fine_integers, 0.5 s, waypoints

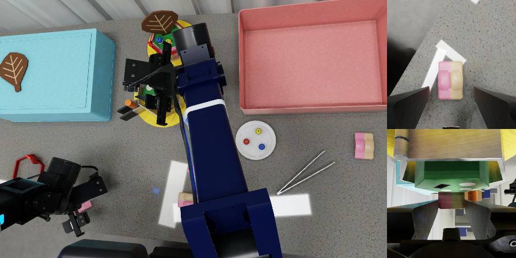R 489 33 162, 4 88 -48, -100 4 0, 38. L 209 256 41, -17 30 -94, 87 49 0, 61. Camera 322 -210 726, 13 21 -97, 3 -98 -21
48863,3350,16178,-15281,15912,9074,3846,20873,25579,4123,-14322,-24430,-2510,6069

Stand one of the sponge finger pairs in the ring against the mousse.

48852,3341,15776,-15379,15905,9054,0,20855,25557,4123,-14297,-24454,-2518,6026
